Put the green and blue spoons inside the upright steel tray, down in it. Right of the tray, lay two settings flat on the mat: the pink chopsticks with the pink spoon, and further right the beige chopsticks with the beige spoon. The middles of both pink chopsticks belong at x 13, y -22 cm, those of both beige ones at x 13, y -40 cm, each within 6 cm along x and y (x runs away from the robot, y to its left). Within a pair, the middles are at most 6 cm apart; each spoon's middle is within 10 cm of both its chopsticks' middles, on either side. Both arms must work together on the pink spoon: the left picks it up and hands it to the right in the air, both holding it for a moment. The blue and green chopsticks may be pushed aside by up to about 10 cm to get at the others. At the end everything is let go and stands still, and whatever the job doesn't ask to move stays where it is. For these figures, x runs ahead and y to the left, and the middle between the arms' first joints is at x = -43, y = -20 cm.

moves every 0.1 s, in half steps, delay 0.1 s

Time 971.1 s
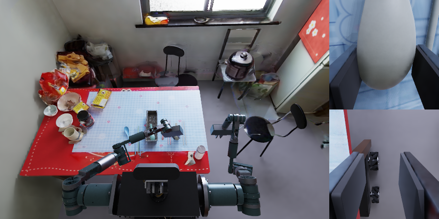C557 R593802381498600501600502500024e602786318 L517826391534594500594466501036e421758345

L502510498
L500506498500500500514
L500502500500500500509
hold
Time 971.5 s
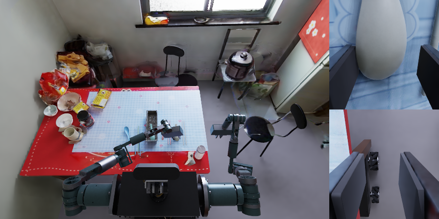C557 R593802381498600501600502500024e602786318 L518827391534594499594466501045e422760343

hold
hold
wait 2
L500474500
L500450498
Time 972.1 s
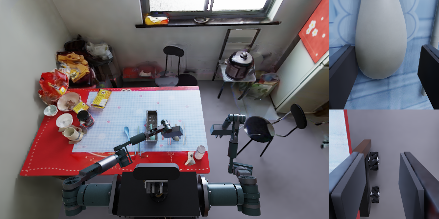C557 R593802381498600501600502500024e602786318 L518826390534594499594466501045e422760343

L478436503503488512495
L452432506505478522495
L432430506503474524492
L422428507503474526492
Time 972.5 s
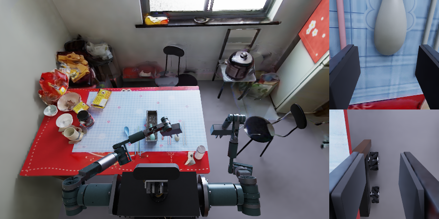C557 R593802381498600501600502500024e602786318 L511814390524597503597476511040e421757346

L454458505504486516492e496494504
L492488503502496502493e504504496
hold
hold
